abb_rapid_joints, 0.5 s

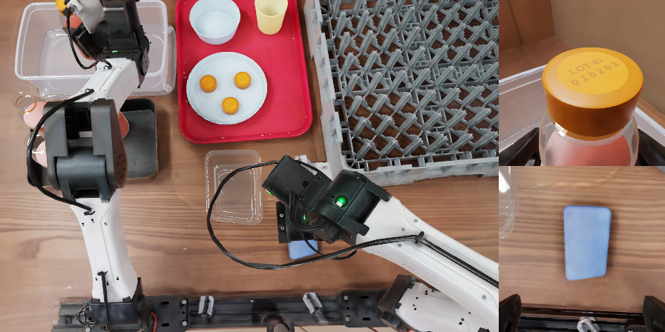R joints 52 75 61 -71 3 48, 151 -81 144, 10 2 -100, 4 -100 -2, 79. L joints -2 137 98 13 -52 -19, 601 379 128, 56 78 -29, 81 -59 -1, 59. Camera 24 31 890, 30 -1 -95, -3 -100 0
T_ROB_R: MoveAbsJ [51.8,75.2,60.8,-70.7,3.5,48.3], vmax, fine, tool0;
T_ROB_R: g_MoveTo 78.9;
T_ROB_L: MoveAbsJ [-2.2,137.0,97.7,13.3,-51.7,-19.4], vmax, fine, tool0;
T_ROB_L: g_MoveTo 59.2;

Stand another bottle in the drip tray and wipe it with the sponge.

T_ROB_R: MoveAbsJ [51.6,76.0,60.7,-70.7,4.6,48.0], vmax, fine, tool0;
T_ROB_R: g_MoveTo 79.6;
T_ROB_L: MoveAbsJ [-1.8,139.0,96.9,12.3,-50.7,-19.2], vmax, fine, tool0;
T_ROB_L: g_MoveTo 48.0;
